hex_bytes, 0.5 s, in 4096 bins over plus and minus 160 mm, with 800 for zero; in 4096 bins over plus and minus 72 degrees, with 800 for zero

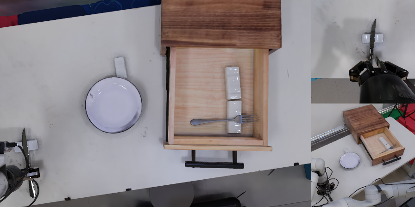R -403 980 -149, 1 100 1, 99 -1 15, 28. Camera 1003, 0 100 7, 100 0 0

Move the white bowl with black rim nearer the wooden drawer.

BCCC086665B97FE7FFA7D
